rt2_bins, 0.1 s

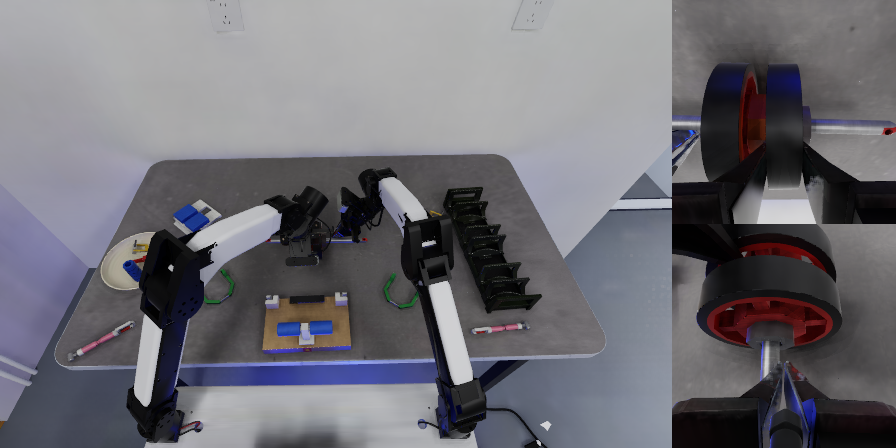R 465 -59 64, -12 68 -73, 99 0 -16, 0. L 431 32 100, 47 2 -88, -4 100 0, 24. Camera -126 -53 815, 64 -1 -76, -1 -100 0

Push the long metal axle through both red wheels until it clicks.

0 128 128 127 128 129 128 255 128 128 128 128 128 128 255
